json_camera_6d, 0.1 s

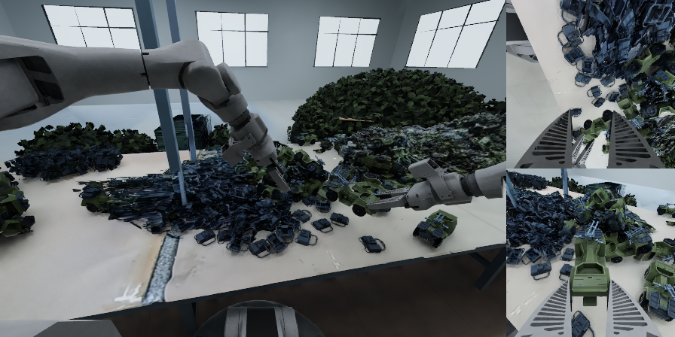R 436 116 726, -48 29 83, 74 -36 56, 65. L 94 35 637, 52 62 59, -10 -64 76, 67. Base. Camera 605, 0 -89 -46
{"right": {"position": [0.436, 0.116, 0.726], "rotation": [-0.463, -0.886, 0.043, 0.744, -0.361, 0.563], "gripper": 0.065}, "left": {"position": [0.094, 0.035, 0.637], "rotation": [-0.851, 0.451, 0.268, -0.099, -0.639, 0.762], "gripper": 0.067}, "base": [0.000, 0.000, 0.000]}

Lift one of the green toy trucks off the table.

{"right": {"position": [0.416, 0.118, 0.720], "rotation": [-0.492, -0.871, 0.010, 0.713, -0.396, 0.579], "gripper": 0.024}, "left": {"position": [0.095, 0.039, 0.633], "rotation": [-0.870, 0.409, 0.275, -0.059, -0.641, 0.765], "gripper": 0.067}, "base": [0.000, 0.000, 0.001]}
